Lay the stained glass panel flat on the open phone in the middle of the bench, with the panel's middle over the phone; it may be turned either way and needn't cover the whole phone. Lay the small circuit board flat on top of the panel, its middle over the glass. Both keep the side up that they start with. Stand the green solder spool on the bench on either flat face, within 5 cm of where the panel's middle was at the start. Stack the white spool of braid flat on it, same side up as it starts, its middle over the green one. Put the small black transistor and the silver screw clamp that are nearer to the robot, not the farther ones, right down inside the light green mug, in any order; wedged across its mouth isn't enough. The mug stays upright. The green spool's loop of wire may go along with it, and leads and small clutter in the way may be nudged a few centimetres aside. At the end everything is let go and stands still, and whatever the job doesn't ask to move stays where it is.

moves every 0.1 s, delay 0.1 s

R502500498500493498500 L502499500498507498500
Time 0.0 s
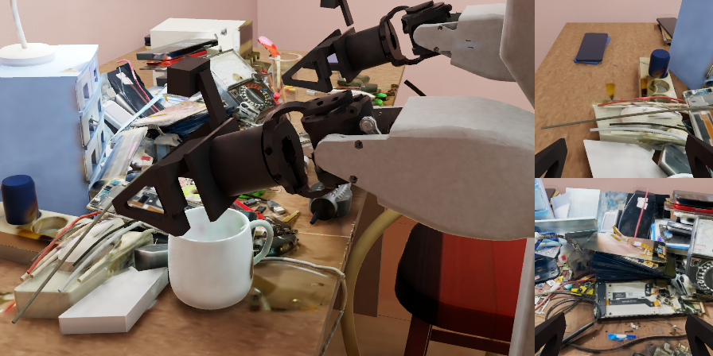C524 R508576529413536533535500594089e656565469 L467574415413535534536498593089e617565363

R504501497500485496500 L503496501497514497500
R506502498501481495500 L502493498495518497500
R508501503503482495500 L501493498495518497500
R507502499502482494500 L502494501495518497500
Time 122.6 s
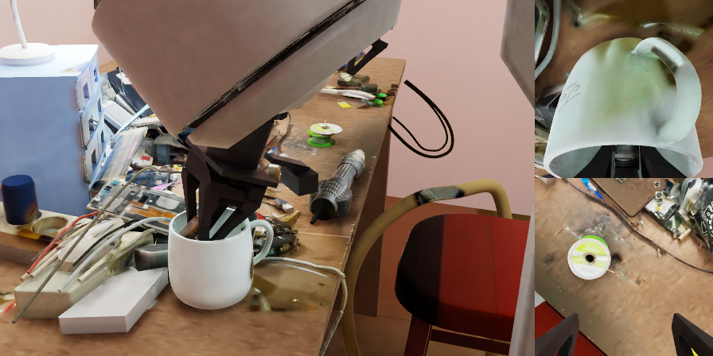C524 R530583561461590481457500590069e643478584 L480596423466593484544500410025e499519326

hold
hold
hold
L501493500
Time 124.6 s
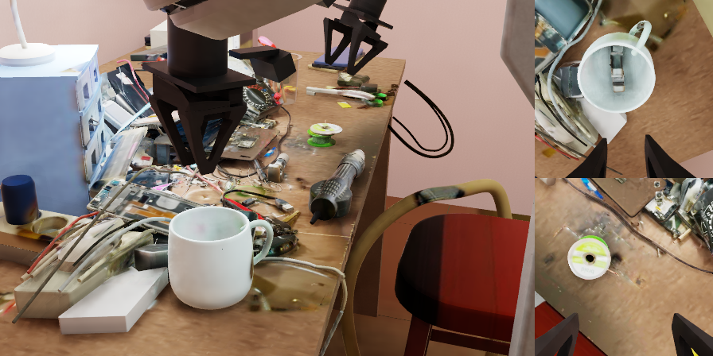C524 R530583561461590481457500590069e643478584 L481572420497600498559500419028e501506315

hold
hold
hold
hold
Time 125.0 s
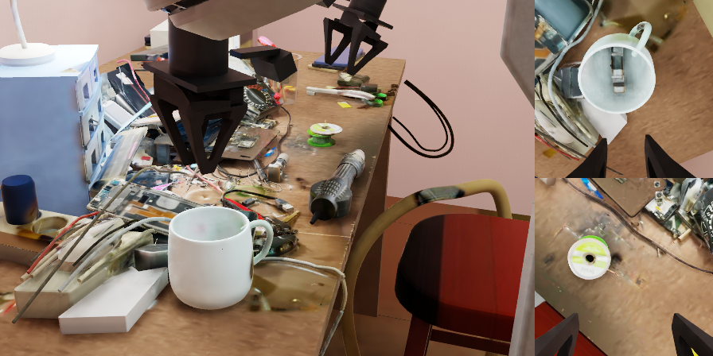C524 R530583561461590481457500590069e643478584 L481572420497600498559500419028e501506315

hold
hold
hold
hold
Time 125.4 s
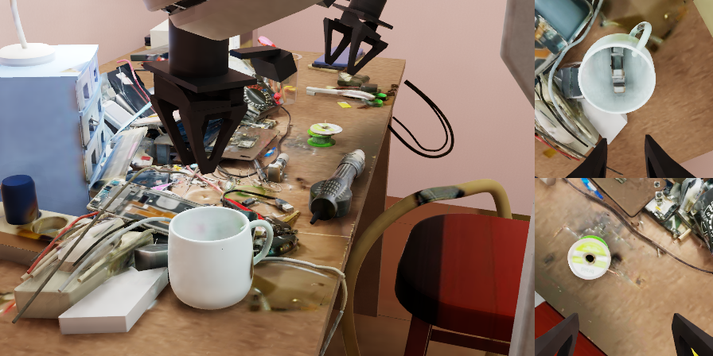C524 R530583561461590481457500590069e643478584 L481572420497600498559500419028e501506315

hold
hold
hold
hold
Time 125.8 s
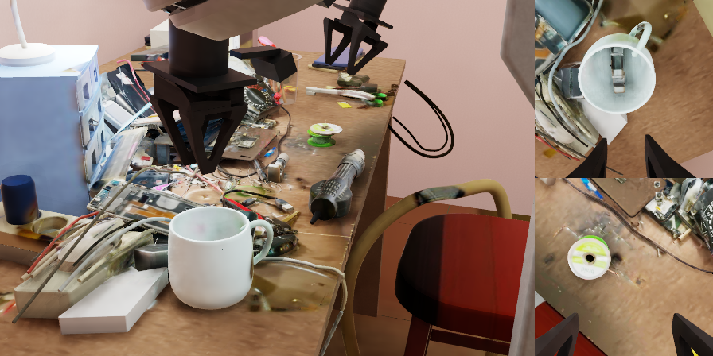C524 R530583561461590481457500590069e643478584 L481572420497600498559500419028e501506315

done
